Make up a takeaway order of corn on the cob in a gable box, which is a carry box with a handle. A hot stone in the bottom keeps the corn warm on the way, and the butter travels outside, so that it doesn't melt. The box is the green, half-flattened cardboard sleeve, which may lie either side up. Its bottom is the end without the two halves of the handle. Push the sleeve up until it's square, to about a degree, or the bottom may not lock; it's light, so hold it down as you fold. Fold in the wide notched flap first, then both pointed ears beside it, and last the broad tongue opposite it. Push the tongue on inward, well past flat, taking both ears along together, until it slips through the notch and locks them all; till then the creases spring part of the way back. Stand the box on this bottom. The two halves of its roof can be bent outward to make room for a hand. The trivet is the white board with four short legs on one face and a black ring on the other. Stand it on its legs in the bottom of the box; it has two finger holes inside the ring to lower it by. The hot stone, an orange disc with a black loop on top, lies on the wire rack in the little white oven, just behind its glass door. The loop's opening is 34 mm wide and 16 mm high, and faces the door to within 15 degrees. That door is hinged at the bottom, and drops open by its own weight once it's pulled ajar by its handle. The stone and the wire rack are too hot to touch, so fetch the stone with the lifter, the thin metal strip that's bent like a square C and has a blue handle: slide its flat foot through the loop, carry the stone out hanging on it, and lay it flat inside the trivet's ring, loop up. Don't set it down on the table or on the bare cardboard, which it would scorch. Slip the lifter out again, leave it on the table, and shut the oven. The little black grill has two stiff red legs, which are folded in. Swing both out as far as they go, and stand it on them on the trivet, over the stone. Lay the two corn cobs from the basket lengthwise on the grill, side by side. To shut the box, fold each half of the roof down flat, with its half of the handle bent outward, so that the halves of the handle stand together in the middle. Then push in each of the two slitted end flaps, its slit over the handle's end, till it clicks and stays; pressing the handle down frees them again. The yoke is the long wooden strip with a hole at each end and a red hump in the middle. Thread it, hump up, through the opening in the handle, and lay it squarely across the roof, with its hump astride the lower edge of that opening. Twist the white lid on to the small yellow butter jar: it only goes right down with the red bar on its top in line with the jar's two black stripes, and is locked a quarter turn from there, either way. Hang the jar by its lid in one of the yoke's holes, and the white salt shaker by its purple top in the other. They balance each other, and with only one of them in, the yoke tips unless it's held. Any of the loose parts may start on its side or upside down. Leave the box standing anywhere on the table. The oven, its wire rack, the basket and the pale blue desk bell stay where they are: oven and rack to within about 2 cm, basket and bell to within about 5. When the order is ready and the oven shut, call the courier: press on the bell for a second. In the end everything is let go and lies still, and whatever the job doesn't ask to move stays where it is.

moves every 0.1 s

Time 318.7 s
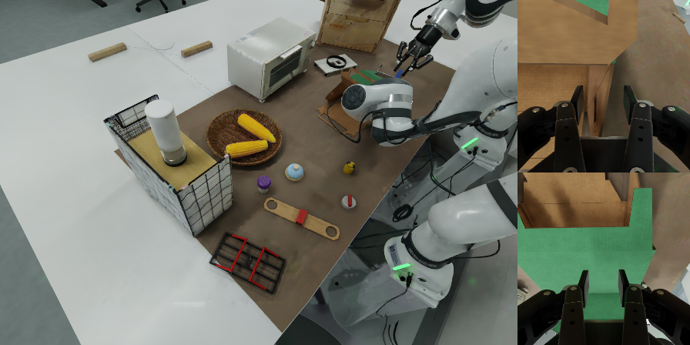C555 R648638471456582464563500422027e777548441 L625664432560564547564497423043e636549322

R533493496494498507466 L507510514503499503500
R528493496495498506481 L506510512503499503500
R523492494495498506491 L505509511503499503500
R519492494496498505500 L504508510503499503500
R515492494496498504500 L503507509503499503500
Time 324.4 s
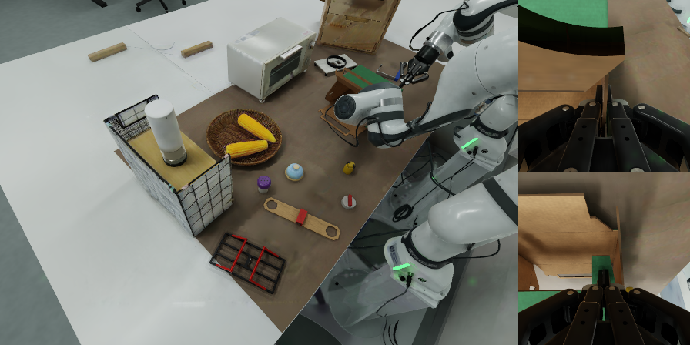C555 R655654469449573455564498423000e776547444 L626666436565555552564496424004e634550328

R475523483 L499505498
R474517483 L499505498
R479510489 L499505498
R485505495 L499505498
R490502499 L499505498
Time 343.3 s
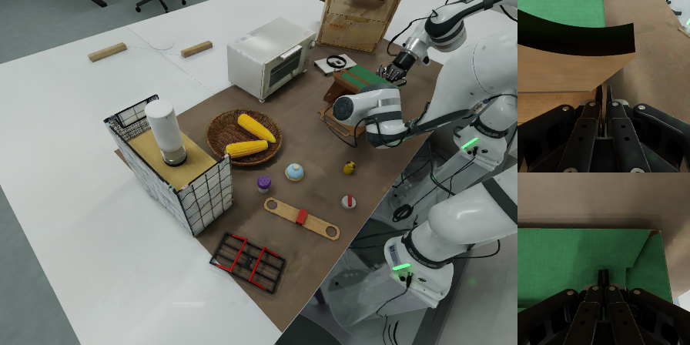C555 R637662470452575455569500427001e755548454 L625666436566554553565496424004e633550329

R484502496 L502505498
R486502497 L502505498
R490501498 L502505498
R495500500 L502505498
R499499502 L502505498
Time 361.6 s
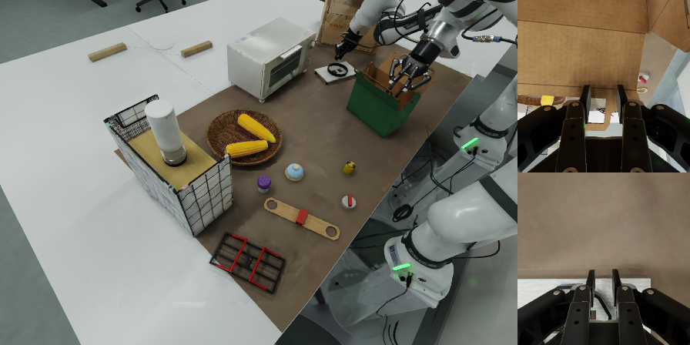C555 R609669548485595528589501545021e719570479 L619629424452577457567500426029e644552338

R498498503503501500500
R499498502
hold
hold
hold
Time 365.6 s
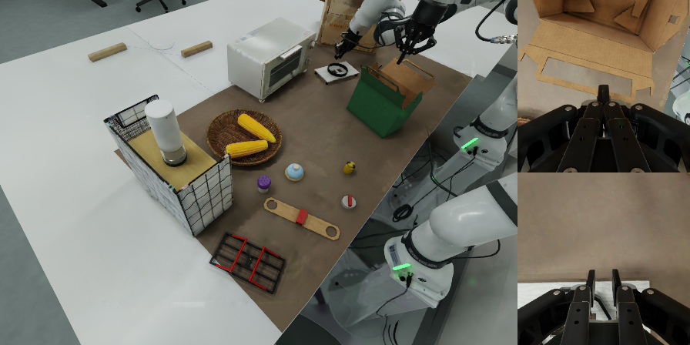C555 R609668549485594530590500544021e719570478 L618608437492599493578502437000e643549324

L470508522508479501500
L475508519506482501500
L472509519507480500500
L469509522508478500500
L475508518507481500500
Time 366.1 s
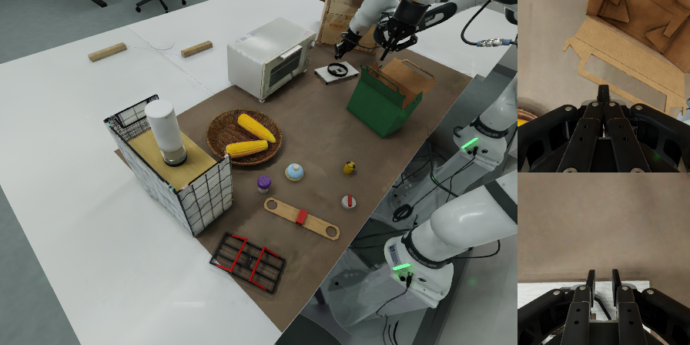C555 R609668549485594530590500544021e719570478 L607610445492600502589508455000e641549327

R499497489 L472509519507480500500
R497494479 L470509522508479500500
R498493478 L476508518507482500500
R500493471500499500500 L472508520507481500500
R504493467 L469508522509478500500
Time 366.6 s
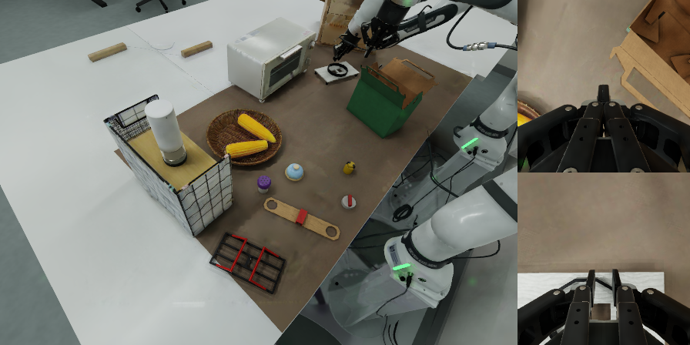C555 R605668543484594531589500545021e718570476 L595612452490599511596513476000e638550330

R508494472 L475507519507482500500
R509494468 L471508520507480500500
R510495466 L468509523508479500500
R510495471 L473507520507482500500
R510500478 L469507522508481500500
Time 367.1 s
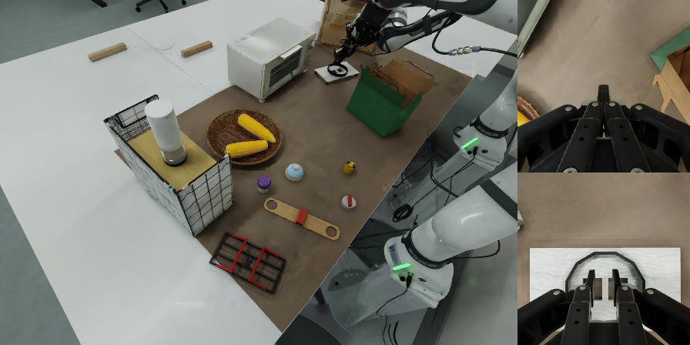C555 R604667533484594531589500546021e719568472 L584614459486597519599514498000e636551333

R510504487 L466507524508479500500
R510505492 L472505521507482501500
R509503495 L469506522507481501500
R508501496 L465507525508479501500
R507499496 L470506521506482502500
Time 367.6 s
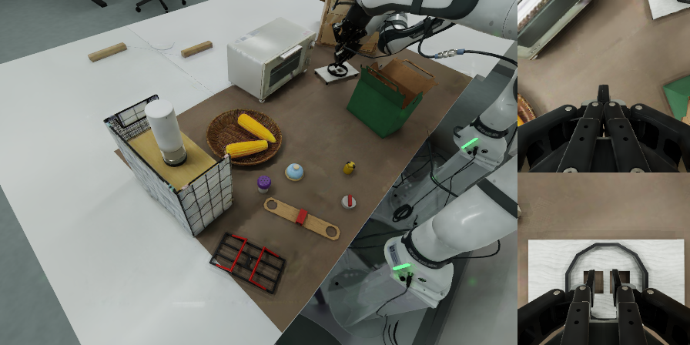C555 R605669532485594531589499545021e719567472 L574615466482595527597512520000e633552337

R507499496 L466507522507480502500
R507499496 L463507525508478502500
R507499496 L469505521506482502500
R507499496 L466506523507481502500
R507498496 L463506526508479502500
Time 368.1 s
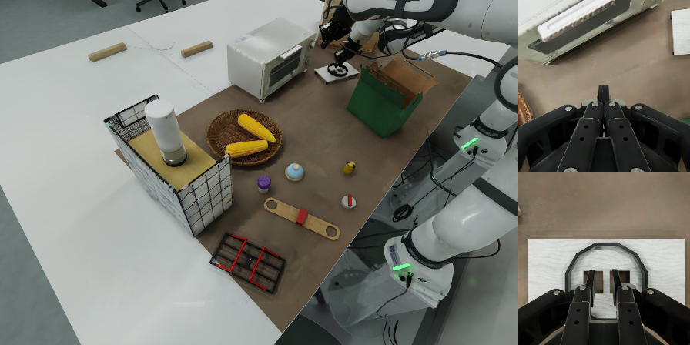C555 R605669531485594531589499545021e719567472 L562617473475592532590510542000e629555343

R507498496 L468505522507482502500
R506497497 L466506524507481502500
R505497498 L463507526508479502500
R504497498 L469505523507482502500
R504497498 L466507526508481502500
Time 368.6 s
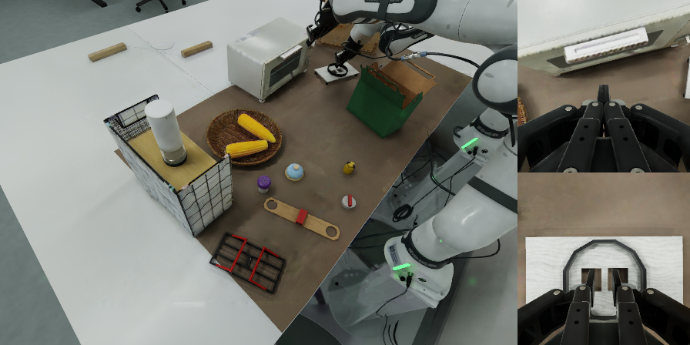C555 R606669531485594531589499545021e720567471 L550619479468588535579505561000e625559349

R503498498 L465508528508480502500
R502498499 L469507525507482503500
R502499499 L473511525506486503500
L478514523504489502500
L481515521503491502500
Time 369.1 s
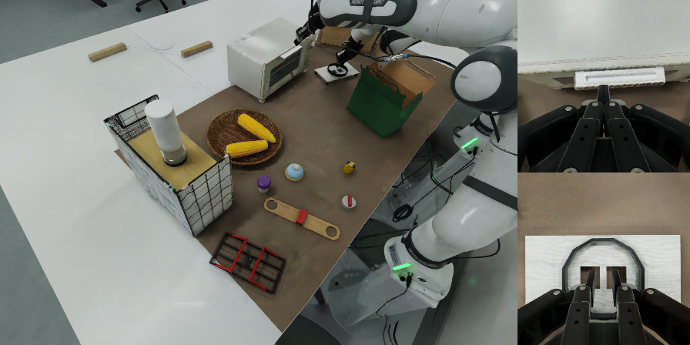C555 R607669531485594531589499545021e721566471 L540623485462585535568500573000e621564356

L485513517502493502500
L488512515502495502500
L491510513501496502500
L492509511501496502500
L493509510501497502500
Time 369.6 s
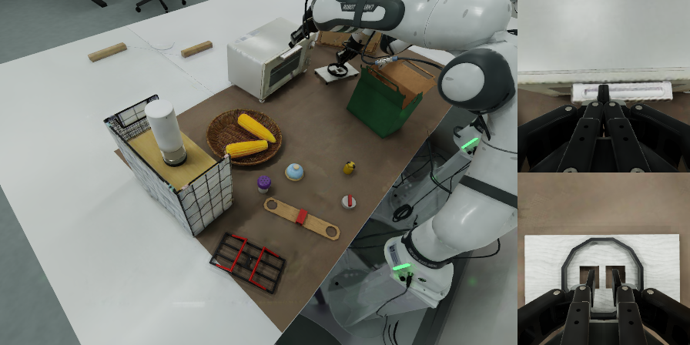C555 R607668531485594530589500545021e721566471 L537627488461585536566499575000e619567360

L493509509501497502500
L494510509500497502500
L494510509500497502500
L495507508500497502500
L496505507501497502500
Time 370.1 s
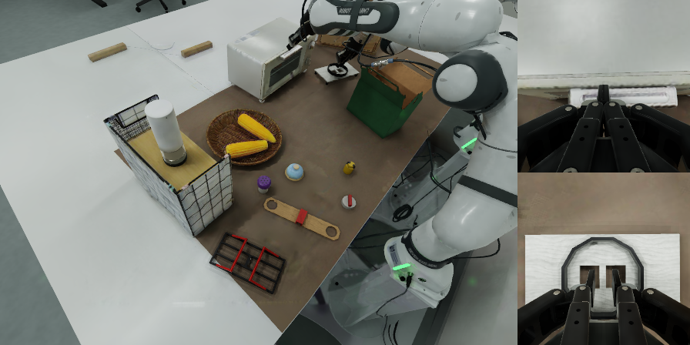C555 R607668531485594530589500545021e721566471 L535630490460585535566500575000e618569362

L496502506501497502500
L497501505500497502500
L497501504500497502500
L498501504500497502500
L498502504500497502500
L498502504500497502500
L498502504500497502500
L498502504500497502500
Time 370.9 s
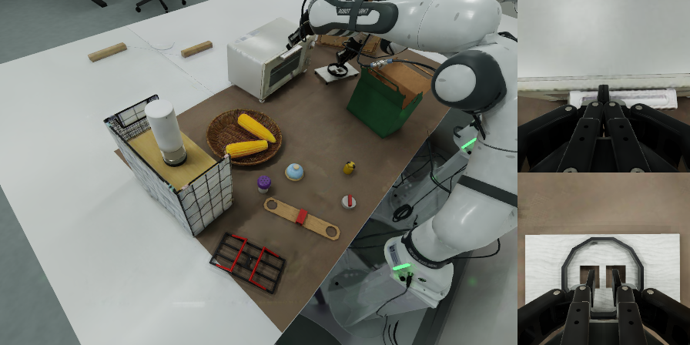C555 R607668531485594530589500545021e721566471 L535630490460584536566500575000e618569362

L498502504500497502500
L499502504
L500501503
hold
hold
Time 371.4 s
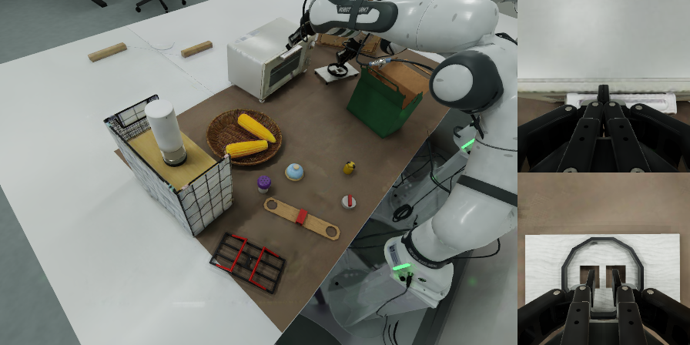C555 R607668531485594530589500545021e721566471 L535630491458584535564501576000e618570363

hold
hold
hold
hold
hold
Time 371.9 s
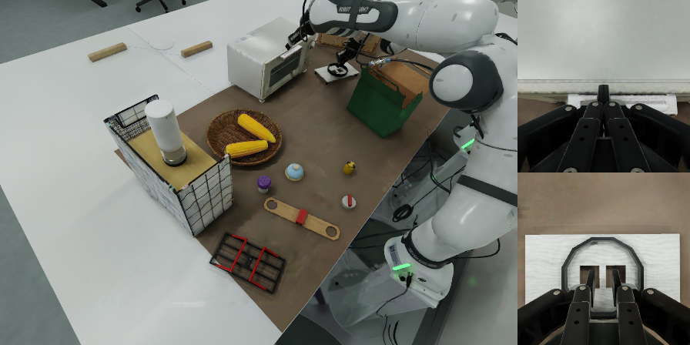C555 R607668531485594530589500545021e721566471 L534630491458584535564501577000e618570363

hold
hold
hold
hold
hold
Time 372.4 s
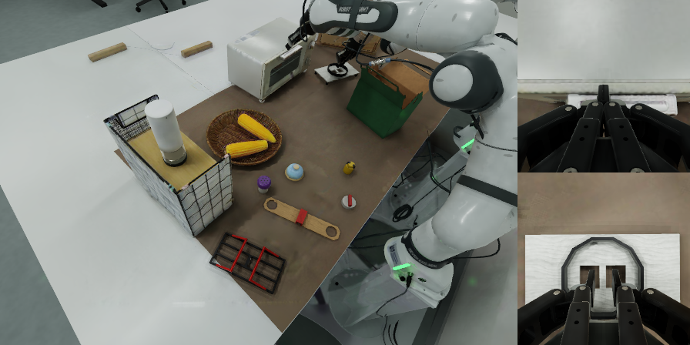C555 R607668531485594530589500545021e721566471 L534630491458584535564501577000e618570363

hold
hold
hold
hold
R499505500
R499509500
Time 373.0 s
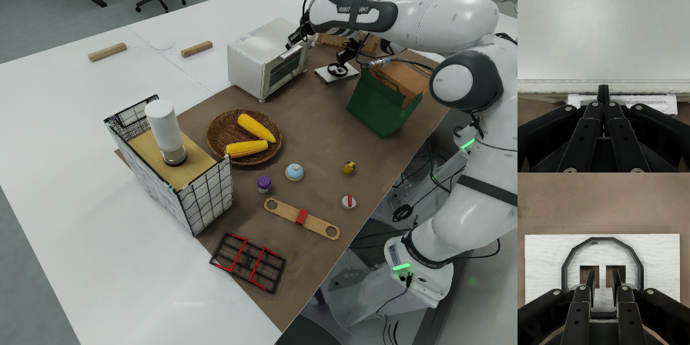C555 R607669531485594530589500545021e721566471 L534630491458584535564501577000e618570363

R499513500500499501500
R498516500
R498516501
R498514501
R498512502
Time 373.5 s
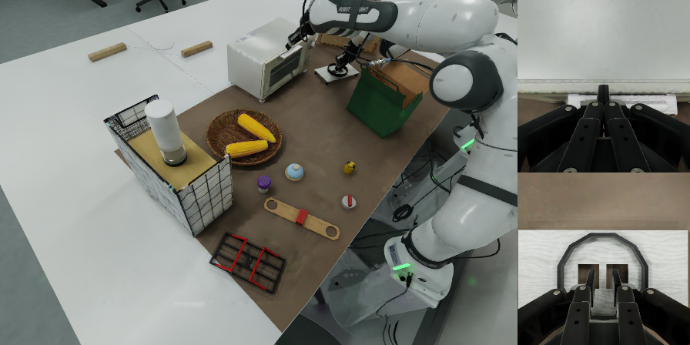C555 R607673530484594530589500546021e720567472 L534630491458584535564501577000e618570363

R498510502
R498508502
R498506502
R499505500
R500505498
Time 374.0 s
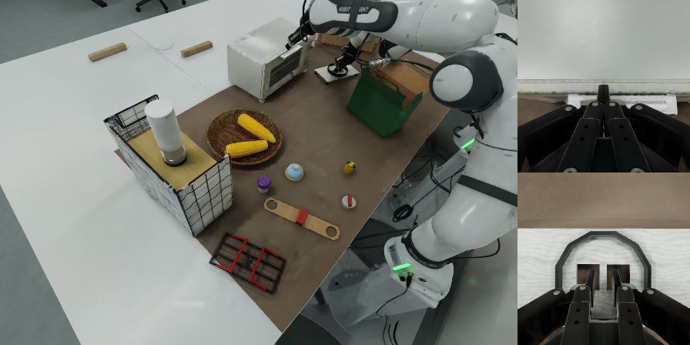C555 R607675530484594530589501546021e720568472 L534630491458584535564501577000e618570363

R501506498495500497500
R500507498490500494500
R499507499484500491500
R496506500480499490500
R493507500477499489500
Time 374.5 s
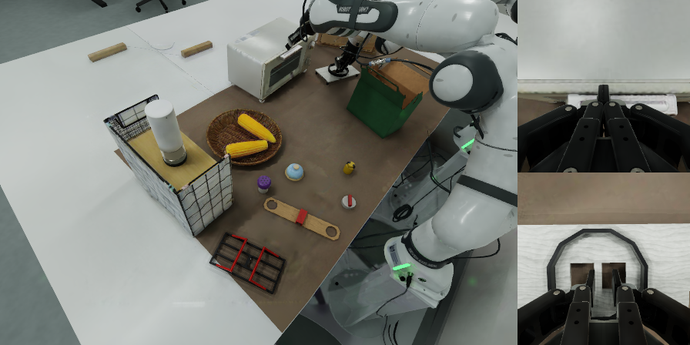C555 R610676530492598519590499544021e718570476 L534630491458584535564501577000e618570363

R491508500476498489500
R489507499481498493500
R487507497487498496500
R488505495492498498500
R490503491494498499500
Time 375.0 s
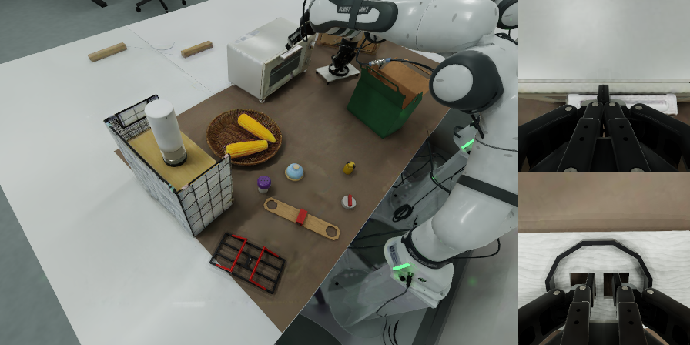C555 R609678532500600505590498544021e714577482 L534630491458584535564501577000e618570363

R492500491495498500500
R494499491495498500500
R495499492495498500500
R496499492495498500500
R496499492495498499500
R496499492495498499500
R496500492495498500500
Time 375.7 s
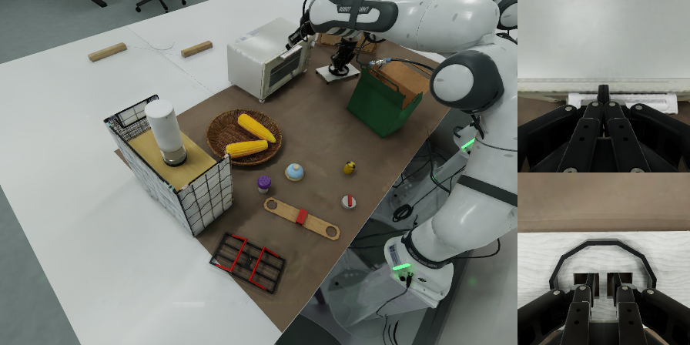C555 R608678532500600504590498544021e714578482 L535630491458584535564501577000e618570363

R495500492495498500500
R495500492495498500500
R496500492495498500500
R496500492495498500500
R496500492495498500500
R496500492495498500500
R496500492495498500500
R496500494496498500500
R497501496
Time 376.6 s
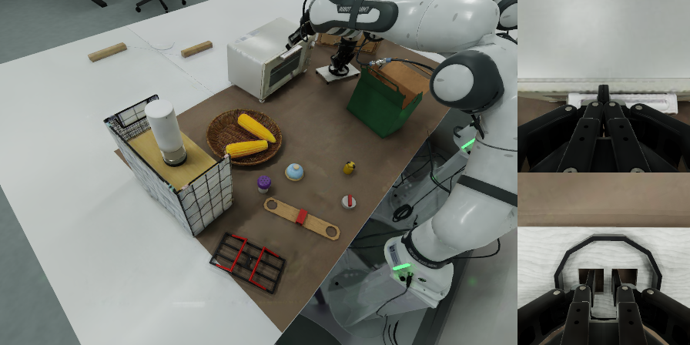C555 R608678530499600501589500545021e714578482 L535630491458584535564501577000e618570363

R498501498
hold
hold
R499500499500500499480
R499500499500500499480
